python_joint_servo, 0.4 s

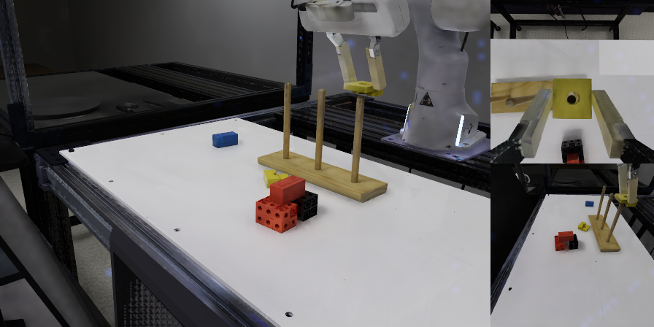R joints -22 -2 30 -127 6 101 -130, 396 74 215, -42 0 -91, 0 100 1, 49. Camera 1068 589 352, -58 -74 -34, -79 62 0
arm.servo_j([-0.391, -0.037, 0.529, -2.212, 0.098, 1.755, -2.272])
arm.gripper.move(0.049)

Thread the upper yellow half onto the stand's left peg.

arm.servo_j([-0.392, -0.028, 0.529, -2.206, 0.090, 1.756, -2.267])
arm.gripper.move(0.007)
